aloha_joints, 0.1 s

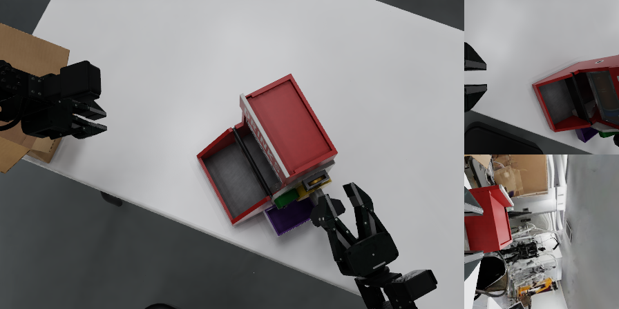R joints -20 -32 66 -75 -47 -45 11, 429 -20 214, 64 75 16, 77 -62 -16, 42. L joints 10 94 -16 -110 48 21 -34, 373 384 227, 25 -43 -87, -86 -51 0, 19. Camera 217 66 1075, 23 11 -97, 42 -91 0
[0.170, 1.642, -0.274, -1.923, 0.843, 0.361, -0.587, 0.18, -0.345, -0.561, 1.158, -1.307, -0.812, -0.782, 0.188, 0.39]

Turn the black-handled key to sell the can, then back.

[0.170, 1.642, -0.274, -1.923, 0.843, 0.361, -0.587, 0.18, -0.317, -0.620, 1.160, -1.390, -0.988, -0.711, 0.257, 0.40]
